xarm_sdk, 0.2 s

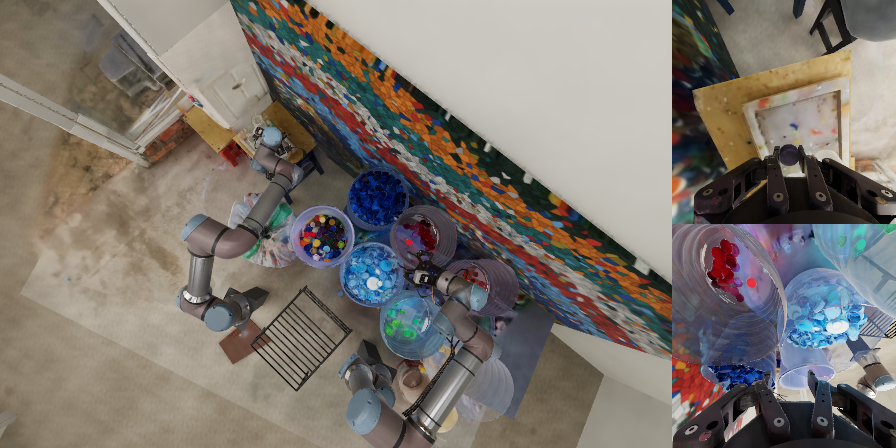R 564 -205 356, 9 71 -70, -99 15 3, 59. L 837 575 71, 17 26 -95, -83 55 0, 31. Camera 476 56 1569, 8 4 -100, 43 -90 0
right.set_servo_cartesian([563.7, -204.5, 356.3, 177.8, 45.9, -100.2])
right.set_gripper_position(572)
left.set_servo_cartesian([837.0, 575.1, 71.1, 179.8, 18.1, -123.5])
left.set_gripper_position(305)

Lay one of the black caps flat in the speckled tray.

right.set_servo_cartesian([563.7, -204.8, 356.2, 177.8, 45.9, -100.2])
right.set_gripper_position(566)
left.set_servo_cartesian([836.7, 574.7, 68.6, 179.7, 18.1, -123.4])
left.set_gripper_position(1)
